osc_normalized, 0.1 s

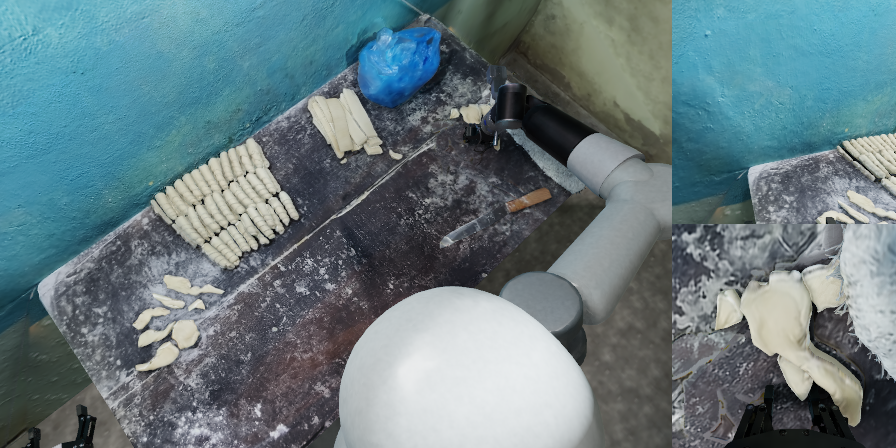R 363 -654 15, 20 -23 -95, -75 -67 0, 33. L 395 432 249, 93 -25 -28, -26 -97 0, 69. Camera 133 59 1021, 27 -24 -93, -66 -75 0

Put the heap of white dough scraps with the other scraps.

[0.020, 0.021, 0.000, 0.000, 0.000, 0.000, 0.08, 0.000, 0.000, 0.000, 0.000, 0.000, 0.000, -1.00]
